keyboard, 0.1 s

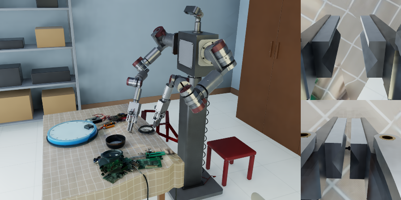R -152 887 1805, -22 88 -42, -90 -1 44, 4. L 38 769 1634, -26 94 20, 65 1 76, 17. Camera 916, 0 34 94, 100 0 0

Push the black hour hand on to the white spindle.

R> f2 x1
